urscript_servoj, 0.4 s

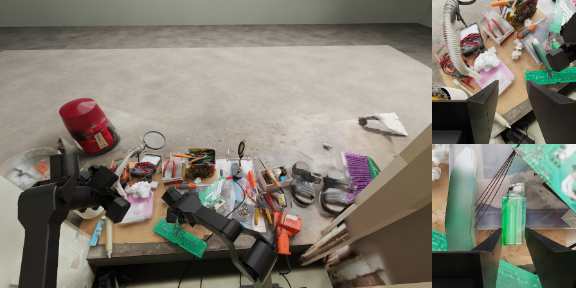R joints 46 106 75 -47 15 50, 301 11 66, 34 -4 -94, -10 -99 0, 25. L joints 13 75 94 -80 19 44, 282 237 300, 52 -22 -83, -56 -82 -14, 33. Camera -47 -62 858, 70 -4 -72, -5 -100 0
servoj([0.7983, 1.8447, 1.3167, -0.8246, 0.2702, 0.8658]) # right
rq_move(180) # right
servoj([0.2298, 1.3140, 1.6424, -1.3943, 0.3338, 0.7759]) # left
rq_move(157) # left

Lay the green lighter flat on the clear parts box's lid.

servoj([0.7806, 1.8662, 1.3250, -0.8092, 0.2672, 0.8507]) # right
rq_move(195) # right
rq_move(155) # left
